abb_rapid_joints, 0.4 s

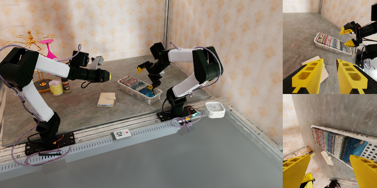R joints 10 48 29 -34 -15 78, 225 -216 104, 53 37 -76, -69 -34 -65, 93. L joints -42 73 36 9 19 -13, 225 -6 156, 35 -83 -44, -78 -51 35, 31. Camera -795 183 694, 79 -29 -53, -35 -94 0
T_ROB_R: MoveAbsJ [10.3,47.8,29.5,-33.7,-15.3,77.9], vmax, fine, tool0;
T_ROB_R: g_MoveTo 93.0;
T_ROB_L: MoveAbsJ [-42.3,73.1,36.4,9.0,19.2,-13.2], vmax, fine, tool0;
T_ROB_L: g_MoveTo 30.9;

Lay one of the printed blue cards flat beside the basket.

T_ROB_R: MoveAbsJ [10.4,47.5,30.2,-34.5,-15.4,77.4], vmax, fine, tool0;
T_ROB_L: MoveAbsJ [-51.7,83.0,39.6,17.2,14.8,-18.9], vmax, fine, tool0;
T_ROB_L: g_MoveTo 29.6;
